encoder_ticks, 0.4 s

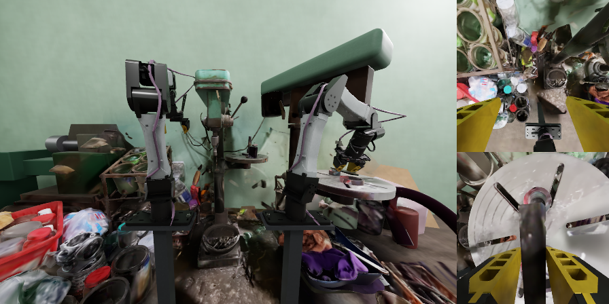R joints -70 100 78 -56 -24 -53, 189 -537 501, 44 -4 -89, -22 -97 -6, 34. L joints 13 78 98 -83 5 11, 276 272 680, 46 2 -89, 3 -100 -1, 94. Camera -416 2 655, 99 0 -12, 0 -100 0
1256,3182,2940,1408,1781,1443,34,2199,2930,3158,1103,2105,2171,94

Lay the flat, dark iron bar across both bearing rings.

1281,3215,2975,1473,1776,1489,9,2199,2930,3158,1103,2105,2171,94
